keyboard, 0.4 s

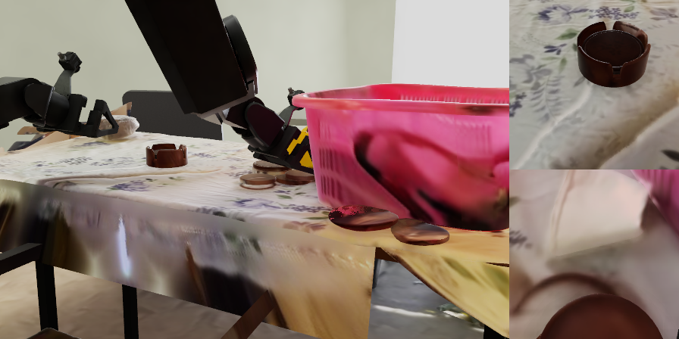R 88 218 1055, 63 64 43, 56 0 -83, 81. L -301 143 1046, 45 40 80, 87 1 -49, 100. Camera 250, 0 21 98, 100 0 0

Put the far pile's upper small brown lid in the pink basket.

R> d7 f9 w3 j1 x1 L> x1
